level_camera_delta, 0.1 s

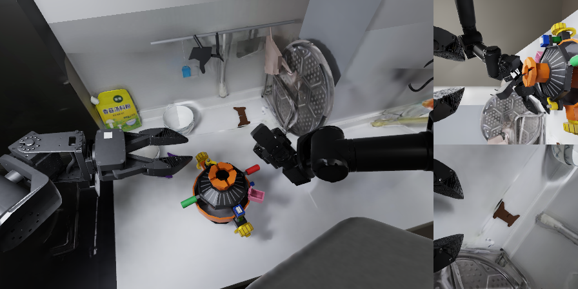R 170 693 499, -12 59 80, 71 -51 48, 56. L -64 411 268, 93 26 25, -26 0 97, 40. Camera 766, 0 83 56, 100 0 0

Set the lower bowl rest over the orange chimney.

R493500536496510508499 L500500500
